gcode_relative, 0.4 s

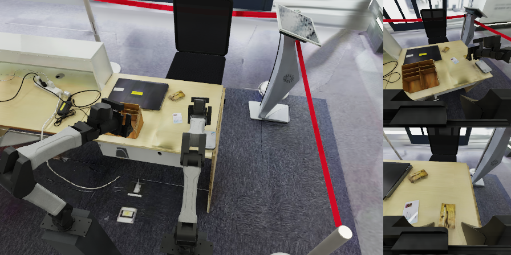R 666 -191 40, 80 8 -59, 10 -100 0, 72. L 392 106 227, 83 -22 -52, -26 -96 0, 70. Camera -300 -329 1087, 65 12 -75, 18 -98 0

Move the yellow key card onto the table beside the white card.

T1 G91 G1 X-70.1 Y-13.6 Z41.5 A0.0 B1.1 C-0.9 S71.5
T2 G91 G1 X0.0 Y0.0 Z0.0 A0.0 B0.0 C0.0 S70.0
